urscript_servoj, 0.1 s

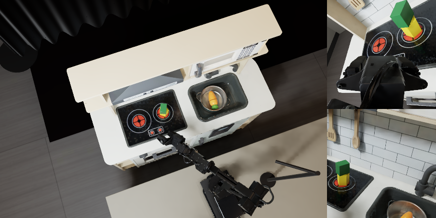R joints 27 -25 48 -16 6 61, 276 139 142, 80 38 -47, 2 -79 -61, 51. Camera 65 238 1425, 24 -10 -97, -41 -91 0
servoj([0.4776, -0.4355, 0.8322, -0.2875, 0.0961, 1.0709])
rq_move(4)

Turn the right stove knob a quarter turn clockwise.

servoj([0.4983, -0.5046, 0.9909, -0.2313, -0.1002, 1.1115])
rq_move(5)
